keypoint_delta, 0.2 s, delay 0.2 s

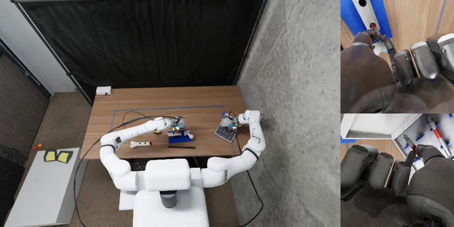R 449 1324 705, 30 93 21, 83 -14 -54, 4, tips -55 -157 226, -54 -168 228, -30 -144 134, -9 -147 131, 10 -154 123. L 58 1264 660, -17 97 19, 75 0 66, 16, tips -58 155 221, -57 179 222, -30 153 127, -9 155 123, 10 161 115. Camera 1392, -1 84 54, 100 1 0

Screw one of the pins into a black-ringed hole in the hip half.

R500500500504499498496501502t500500500 L500501501488500487511500508t503505497i502495498
